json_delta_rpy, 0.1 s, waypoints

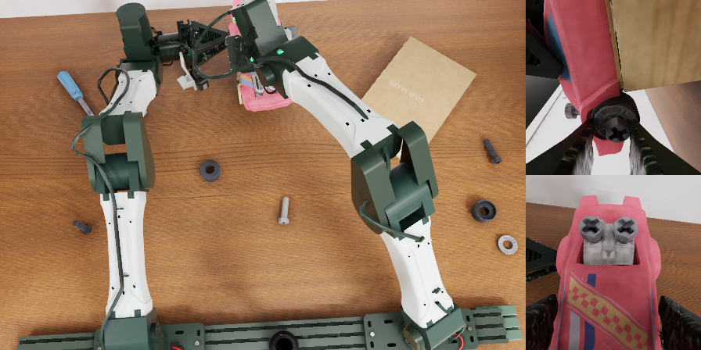R 556 16 144, 70 9 -71, 13 -99 0, 87. L 603 93 102, 13 -99 -2, 18 4 -98, 33. Camera 16 28 886, 33 -1 -94, -5 -100 -1

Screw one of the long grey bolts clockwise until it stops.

{"right": {"position": {"x": -0.7, "y": 0.8, "z": -4.8}, "rotation": {"roll": -0.9, "pitch": 0.7, "yaw": 0.2}, "grip": 0.80}, "left": {"position": {"x": 3.9, "y": 11.6, "z": -3.3}, "rotation": {"roll": -1.3, "pitch": 9.7, "yaw": 1.4}}}
